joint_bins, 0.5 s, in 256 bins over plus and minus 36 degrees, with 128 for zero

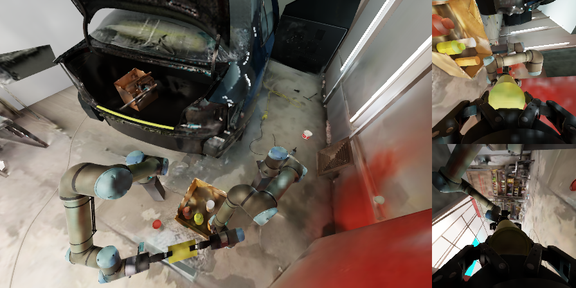R joints -142 -12 81 -258 -117 -98, -489 129 485, -18 97 13, 5 14 -99, 81. L joints 256 -50 104 -76 -27 -65, -503 218 498, 19 -97 -16, -5 -17 98, 87. Camera -578 33 1508, 63 -8 -77, -7 -100 4

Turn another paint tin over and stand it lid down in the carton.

128 128 128 128 128 128 117 128 128 129 128 128 128 137
